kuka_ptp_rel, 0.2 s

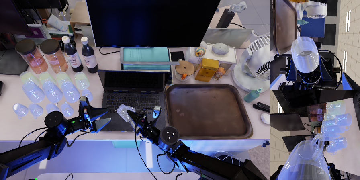R joints 41 77 20 55 -7 91, 272 -28 174, 66 75 -7, -7 -3 -100, 53. L joints -20 81 23 58 51 -89, 272 61 183, 33 -94 -2, 4 -1 100, 87. Camera -4 -29 847, 51 -3 -86, -1 -100 2

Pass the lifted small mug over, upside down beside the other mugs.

R: PTP_REL {A1 -0.12, A2 -0.08, A3 -0.02, A4 -0.06, A5 -0.28, A6 -0.06}
R: GRIP(11.9)
L: PTP_REL {A1 0.16, A2 0.05, A3 -0.03, A4 0.06, A5 0.20, A6 0.00}
L: GRIP(87.4)
